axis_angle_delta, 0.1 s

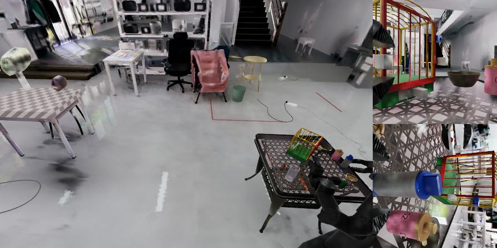R 313 -236 43, 68 66 -31, 70 -71 1, 69. L 414 40 85, 80 -60 -1, -1 0 -100, 45. Camera -163 1197 1055, 77 -23 -59, -29 -96 0

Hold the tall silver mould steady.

right position: 0.7 0.9 -0.3; rotation: 0.62 0.07 -0.78 0.5; gripper: 6.9
left position: 0.0 0.0 0.0; rotation: 0.54 -0.37 0.76 0.1; gripper: 4.5
